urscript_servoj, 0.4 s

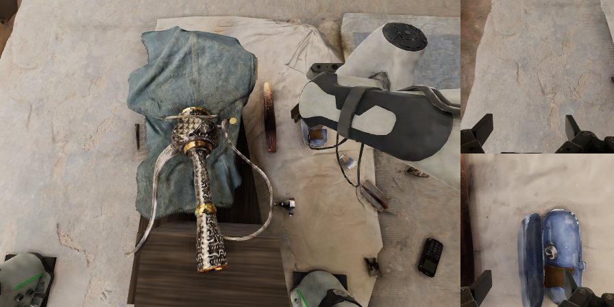R joints 14 19 -11 -127 10 145 -9, 548 -433 72, -1 4 -100, 8 -100 -4, 86. L joints 4 -64 7 -162 2 125 7, 345 528 381, 46 -1 -89, 0 -100 1, 88. Camera 297 -196 685, 20 3 -98, 5 -100 -2
servoj([0.2470, 0.3348, -0.1896, -2.2200, 0.1793, 2.5235, -0.1587]) # right
rq_move(7) # right
servoj([0.0648, -1.1211, 0.1154, -2.8346, 0.0386, 2.1741, 0.1153]) # left
rq_move(0) # left

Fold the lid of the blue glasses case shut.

servoj([0.2601, 0.3357, -0.2120, -2.2079, 0.1191, 2.5147, -0.1298]) # right
